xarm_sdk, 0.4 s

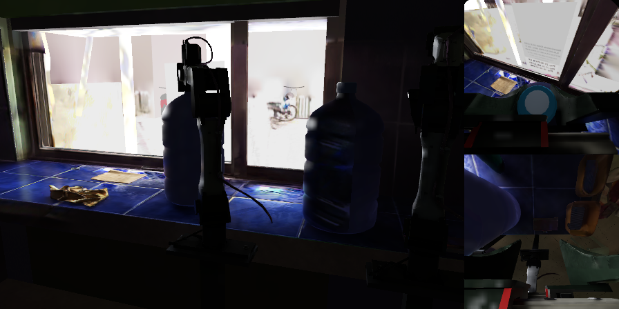R 275 -294 327, 49 -1 -87, 0 -100 1, 87. L 437 498 422, 92 38 -5, 38 -92 1, 54. Camera -852 -73 475, 93 30 -22, 31 -95 0
right.set_servo_cartesian([274.8, -294.1, 326.7, 179.0, -29.4, 0.6])
right.set_gripper_position(850)
left.set_servo_cartesian([437.4, 497.7, 422.1, 171.9, -87.3, 30.7])
left.set_gripper_position(528)

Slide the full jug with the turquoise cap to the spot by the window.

right.set_servo_cartesian([274.9, -294.0, 326.9, 179.0, -29.5, 0.7])
left.set_servo_cartesian([455.5, 532.1, 415.9, 166.6, -88.0, 51.3])
left.set_gripper_position(130)
